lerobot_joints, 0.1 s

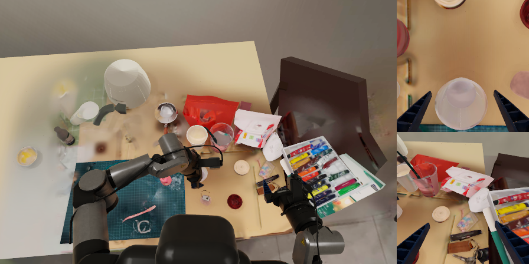R joints 18 -22 -33 -143 122 -70 71, 345 -309 176, 80 23 -56, 27 -96 0, 101. L joints -66 31 -60 -85 -108 -71 -70, 390 -23 45, 4 -34 -94, -99 -14 1, 92. Camera 66 -34 1246, 39 2 -92, 5 -100 0
{"right_j1.pos": 18.1, "right_j2.pos": -21.7, "right_j3.pos": -32.8, "right_j4.pos": -143.1, "right_j5.pos": 122.3, "right_j6.pos": -69.9, "right_j7.pos": 71.0, "right_grip.pos": 100, "left_j1.pos": -66.4, "left_j2.pos": 31.3, "left_j3.pos": -59.7, "left_j4.pos": -85.1, "left_j5.pos": -108.3, "left_j6.pos": -70.6, "left_j7.pos": -69.5, "left_grip.pos": 91}

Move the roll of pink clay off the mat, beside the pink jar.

{"right_j1.pos": 18.1, "right_j2.pos": -21.7, "right_j3.pos": -32.8, "right_j4.pos": -143.1, "right_j5.pos": 122.3, "right_j6.pos": -69.9, "right_j7.pos": 71.0, "right_grip.pos": 100, "left_j1.pos": -65.8, "left_j2.pos": 39.6, "left_j3.pos": -56.0, "left_j4.pos": -94.3, "left_j5.pos": -104.2, "left_j6.pos": -73.2, "left_j7.pos": -70.3, "left_grip.pos": 89}
